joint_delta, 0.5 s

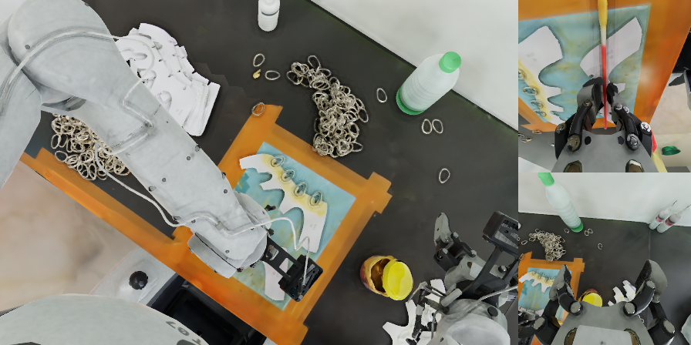R joints -89 -74 90 -128 -74 0 64, 455 -231 211, 80 15 -57, 18 -98 0, 120. L joints 9 -71 30 -106 26 8 -50, 227 10 23, 0 -19 -98, -100 1 0, 5. Camera 237 13 927, 12 10 -99, 62 -78 0

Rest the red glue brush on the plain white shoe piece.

L501500499502500500500521
